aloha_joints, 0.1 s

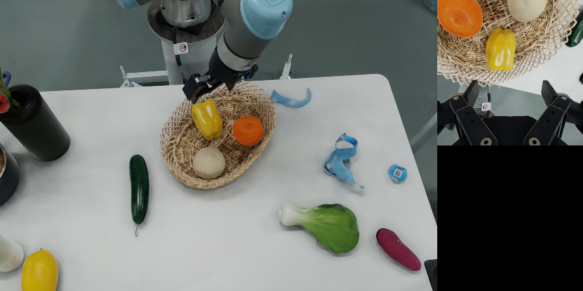R joints 149 -92 -111 -84 81 6, 353 248 172, -2 -32 -95, 81 -55 18, 87. Camera 793 462 858, -43 -19 -88, -41 91 1
[2.600, -1.604, -1.944, -1.460, 1.406, 0.111, 0.99]

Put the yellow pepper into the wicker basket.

[2.599, -1.601, -1.941, -1.461, 1.405, 0.111, 1.00]
